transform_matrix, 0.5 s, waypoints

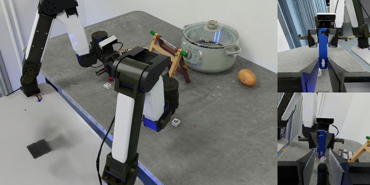R 253 -45 155, 6 100 4, 97 -7 22, 25. L 260 11 136, -8 -100 4, -98 7 -21, 15. Camera -263 -715 736, 49 62 -61, 78 -62 0
right matrix: -0.221 0.973 0.061 0.253 -0.028 -0.069 0.997 -0.045 0.975 0.219 0.042 0.155; gripper: 0.025
left matrix: -0.205 -0.976 -0.076 0.260 0.056 0.066 -0.996 0.011 0.977 -0.209 0.041 0.136; gripper: 0.015

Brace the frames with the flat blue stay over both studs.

right matrix: -0.212 0.974 0.072 0.254 0.011 -0.071 0.997 -0.015 0.977 0.213 0.004 0.155
left matrix: -0.207 -0.975 -0.079 0.260 0.057 0.068 -0.996 0.011 0.977 -0.211 0.042 0.137; gripper: 0.000
